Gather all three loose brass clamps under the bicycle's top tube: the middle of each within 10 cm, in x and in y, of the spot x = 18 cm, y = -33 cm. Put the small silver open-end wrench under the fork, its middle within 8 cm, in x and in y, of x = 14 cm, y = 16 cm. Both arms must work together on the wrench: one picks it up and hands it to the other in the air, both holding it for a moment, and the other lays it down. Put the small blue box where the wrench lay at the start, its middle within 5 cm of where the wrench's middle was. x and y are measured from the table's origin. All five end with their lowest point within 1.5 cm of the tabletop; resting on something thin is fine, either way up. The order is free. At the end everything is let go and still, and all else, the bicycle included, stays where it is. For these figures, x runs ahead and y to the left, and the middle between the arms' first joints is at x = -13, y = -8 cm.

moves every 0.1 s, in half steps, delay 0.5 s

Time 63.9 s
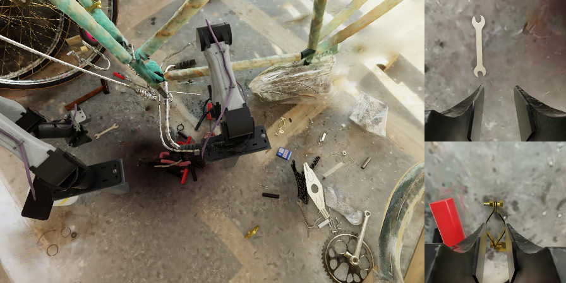C573 R512744360512583554598498481023 L374723324551580531556497417039

R500496502
hold
hold
R500498500500500500518
R500498502500500500518
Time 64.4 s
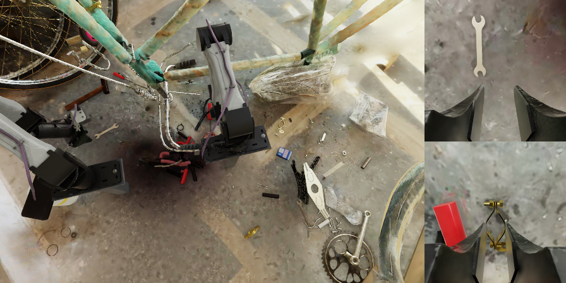C573 R512743362512582556598499481023 L374723324551580531556497417039

R499498504500500500516
hold
hold
hold
hold
R499476480
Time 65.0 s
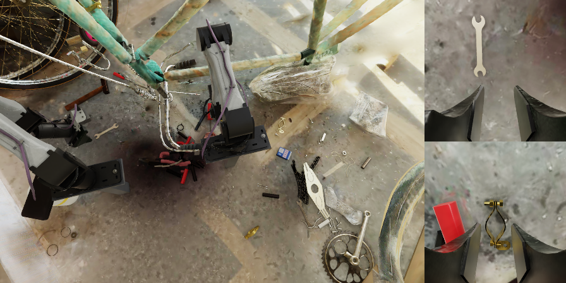C573 R512743362512582556598499481040 L374723324551580531556497417039

R498454457
R527432443491510505500
R550422451490518511500
R567432473492524513500
R569448484492522515500
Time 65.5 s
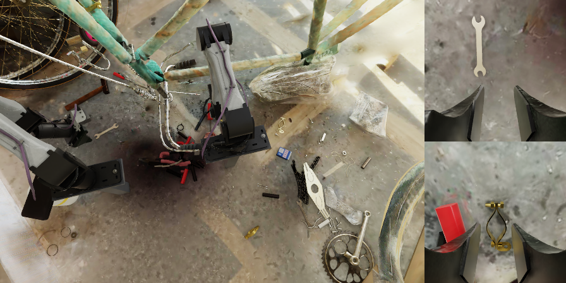C573 R512742362512582556598499481040 L374723324551580531556497417039

R561464483488512514500
R534482475486502512500
R535492469482496510500
R542500464478494509500
R559496468478498509500
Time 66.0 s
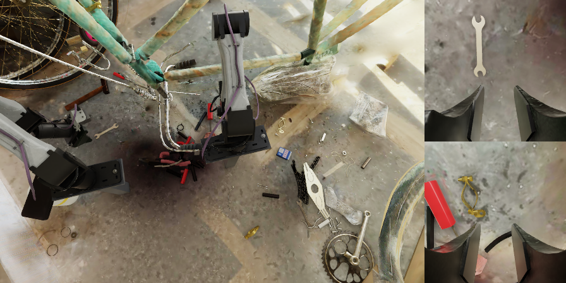C573 R524727353517585549594501466040 L374723324551580531556497417039

R542498476483498508500
R537508481487490506507
R541516482489486506507
R563516485493490505500
R548512493497492504500
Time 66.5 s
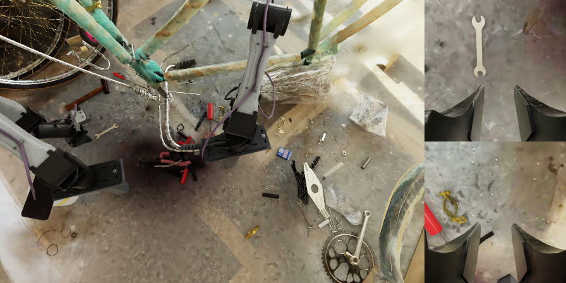C573 R539721352521587545590501456040 L374723324551580531556497417039

R545512499502486502500
R548514501504484503500
R565518497506486501500
R549518499506488503500
R542522500506484503500
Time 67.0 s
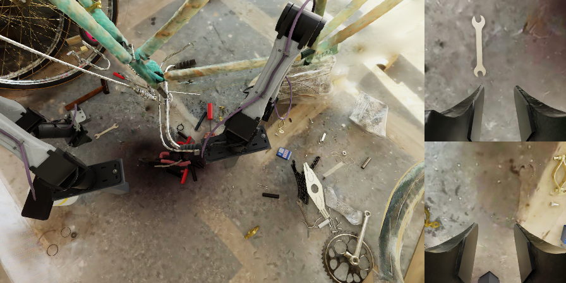C573 R553721349524588541588498453046 L374723324551580531556497417039

R539528496505482505500
R545534495507482507500
R534536491505486507500
R509544491502484510500
R493550493502484512500
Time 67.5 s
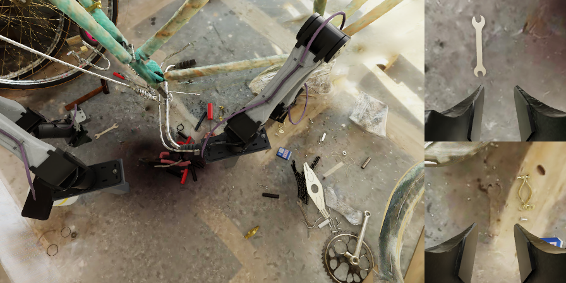C573 R566721349528585546589495455046 L374723324551580531556497417039

R491552495502486514500
R493548495502490512500
R492542497502492512500
R488540498502492512500
R486540498502492512500
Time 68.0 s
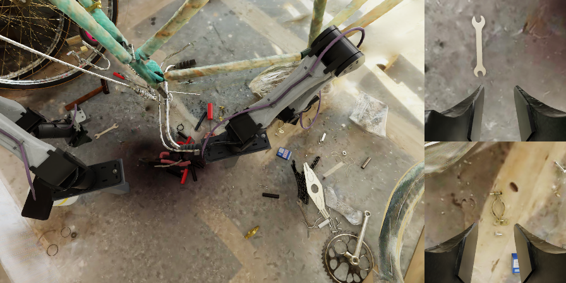C573 R579724349529581551591493458046 L374723324551580531556497417039

R484540496502492512500
R482540495502492512500
R481536495502494512500
R478532499502494512500
R474530498502494514500
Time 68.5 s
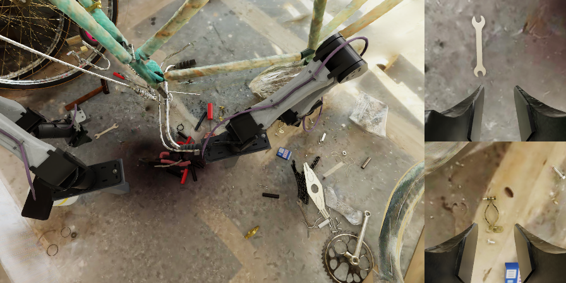C573 R583727348529580552591493460046 L374723324551580531556497417039

R474528500502494514500
R472528498502494514500
R472528498500496514500
R472524496500496512500
R482514497501498508500
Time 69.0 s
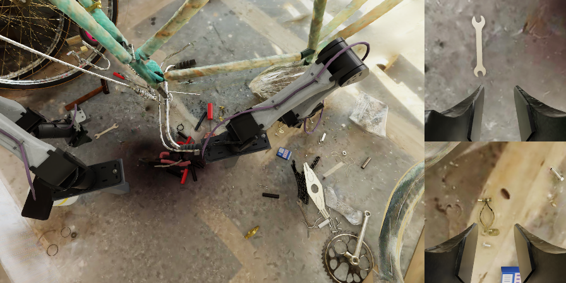C573 R585729348529580553592493461046 L374723324551580531556497417039

R492506501
hold
hold
hold
hold
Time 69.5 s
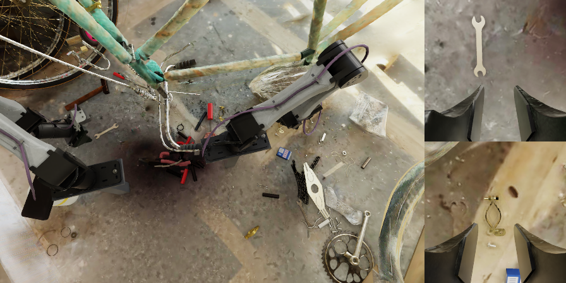C573 R581732348523581554593498462046 L374723324551580531556497417039

R502518500498500500500
R502532500498500502500
R504540501
R502534500498498502500
R504524501
R504518501
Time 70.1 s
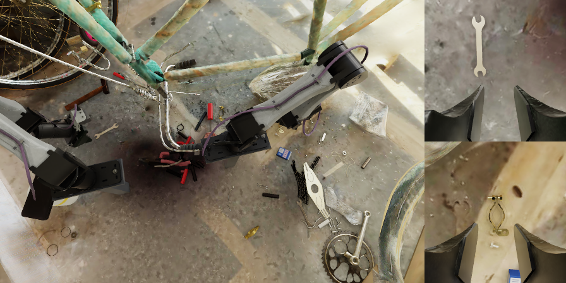C573 R581733348523581554593499463046 L374723324551580531556497417039

R502518500
R500518500498498502500
R500516500
R502516500
R498512500
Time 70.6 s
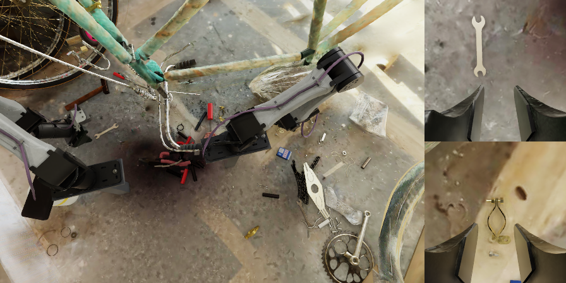C573 R582740348521582554593500463046 L374723324551580531556497417039

R496508497
hold
hold
hold
R498500500498500500460
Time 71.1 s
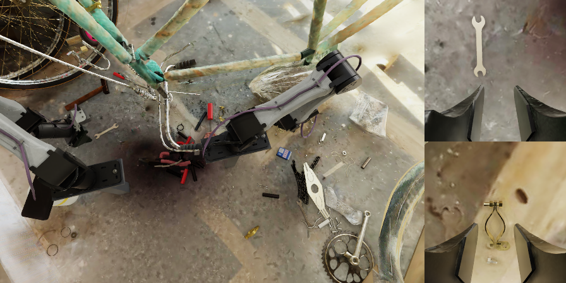C573 R582744348520582553593500464046 L374723324551580531556497417039

R498500500498500500460
R498500500498500500470
R498500500498500500478
R500500498498500500478
R500500498498500500478
R498472500
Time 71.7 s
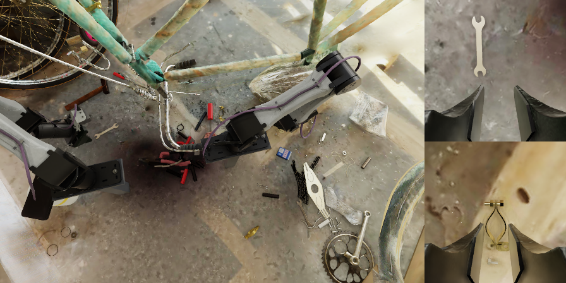C573 R582744348520582553593500464023 L374723324551580531556497417039

R496444501498502500490
R465424517494514497490
R442410538493524491490
R434424549494532487490
R446438549498538484490
R469446544503546480490
R500452538509542479490
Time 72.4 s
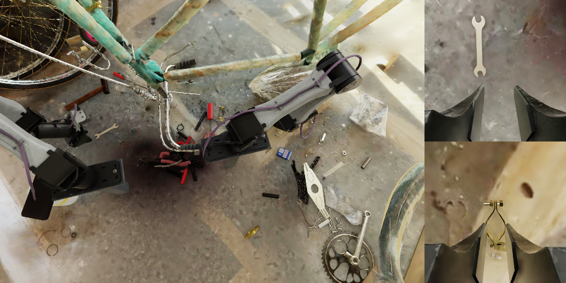C573 R578740346518584550593502463023 L374723324551580531556498417039

R494454538513540478490
R481458536515538478490
R459458532515536480490
R471462532517530482490
R472470528521528483490
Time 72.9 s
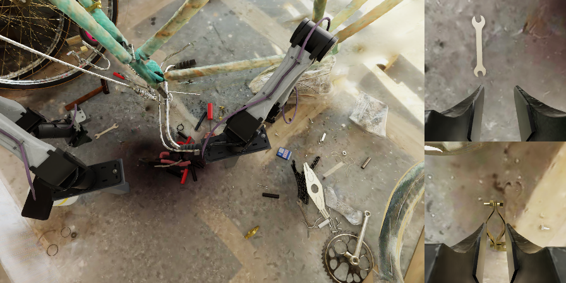C573 R557733351522589539590497457023 L374723324551580531556498417039

R468478524524524485490
R447486516524518485490
R458490510520516489490
R463498515519502495490
R466502527522490499490
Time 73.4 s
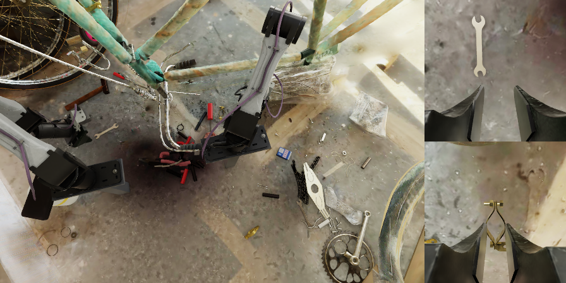C573 R546730353530588537586492450023 L374723324551580531556498417039

R465514533520474503490
R463518547519462507490
R478518569521466507490
R487516573519474505490
R497516562516482504490
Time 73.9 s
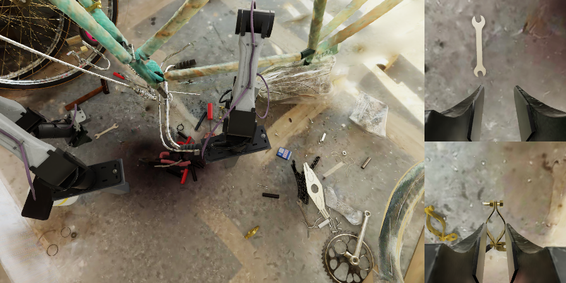C573 R535731354532585541586491451023 L374723324551580531556498417039

R499514546512486502490
R500514530508488501490
R499510520504492501490
R501508518504494501490
R506508517
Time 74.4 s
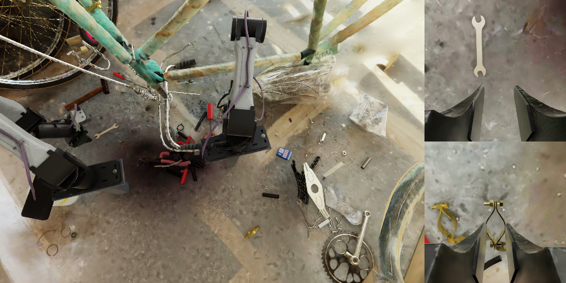C573 R530738360520584551595498467023 L374723324551580531556498417039

R506512515
R506514513
R505510509
R505504507
R504500503
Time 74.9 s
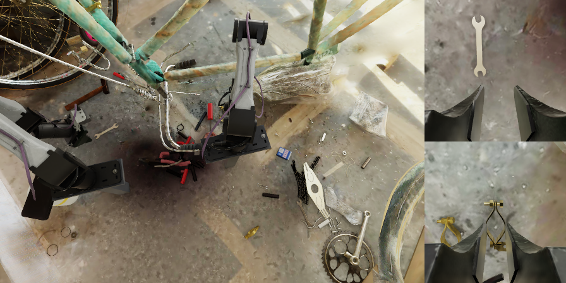C573 R530741365516582554596499472023 L374723324551580531556498417039

R504500503
R503500505
R503500505
R503498505
R504498503
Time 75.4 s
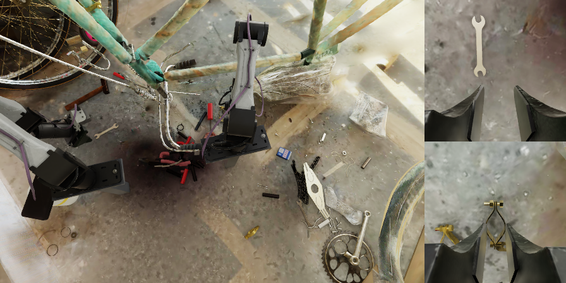C573 R530743366516583554596499473023 L374723324551580531556498417039

R504498503
R501498504
R499498504
R499498506
R499498506
R499498504
R499498504
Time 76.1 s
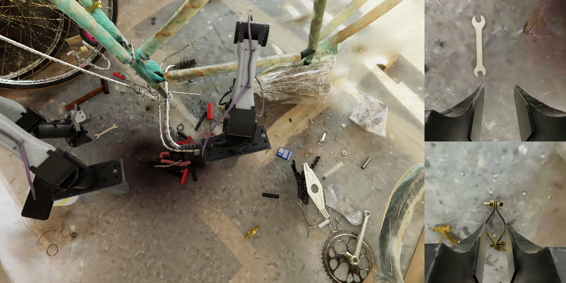C573 R530743365516583554596499472023 L374723324551580531556498417039

R499498504
R499498506
R499496506
R499498504
R501498504
hold
hold
hold
R500500502500500500518
R500500502500500500518
R500500502500500500516
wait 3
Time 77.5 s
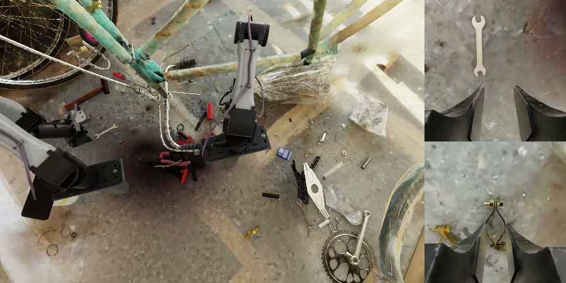C573 R530743366516582554596499472024 L374723324551580532556498417039

hold
R497474479500506500500
R494450459500510500500
R502438448501526496500
R513434468507542493500
R527440498516554490500
R536446503518562488500
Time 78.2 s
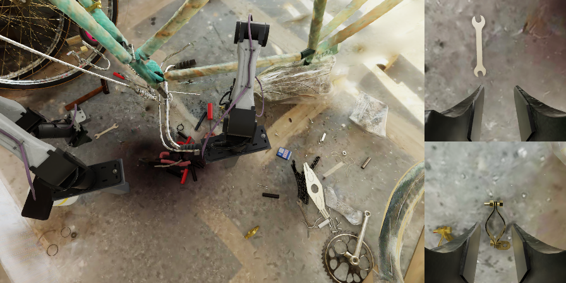C573 R530743366516582555596499472040 L374723324551580532556498417039

R541454494514566488500
R543460484510568487500
R542464474506570487500
R542470460500570488500
R544474448496570487500
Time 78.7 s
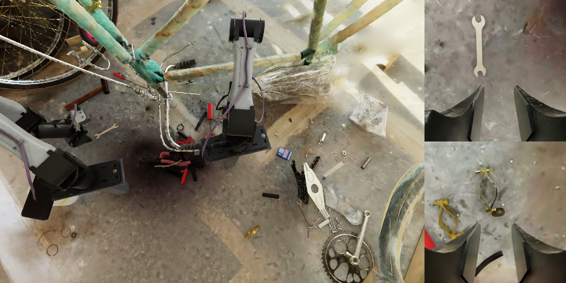C573 R530735356525584549591497459040 L374723324551580532556498417039

R546478438494570487500
R547480430492568485500
R545480426492568485500
R546480424490566484500
R548480424490566484500
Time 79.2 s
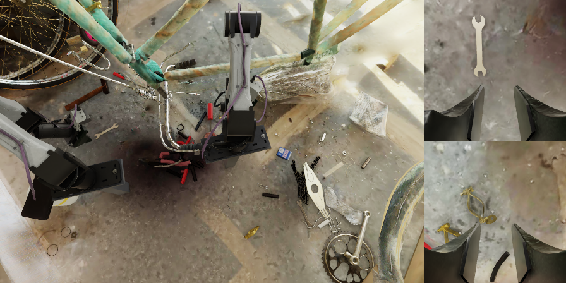C573 R535729357546578542568499427040 L374723324551580532556498417039

R548482424490566482500
R550482422490568482500
R548482420490566482500
R546480418490566482500
R545480416488564482500
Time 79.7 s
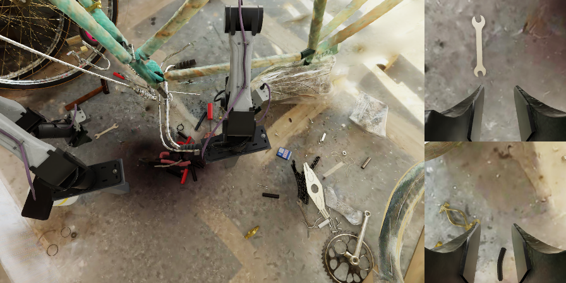C573 R540728349560577521538496407040 L374723324551580532556498417039

R543478415487564482500
R541476413487562482500
R540476409485560482500
R536476406482560483500
R534476404482558483500
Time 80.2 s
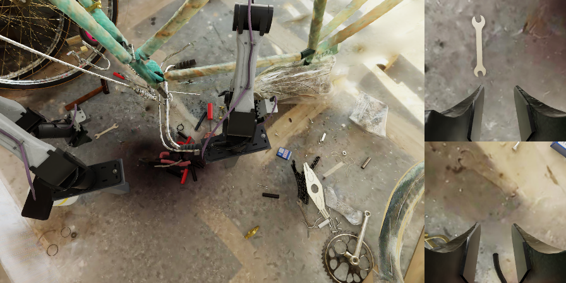C573 R547728339566575496500495400040 L374723324551580532556498417039

R529476399480556485500
R524476392478556487500
R520478390475556488500
R515478387473554490500
R508480380471552494500
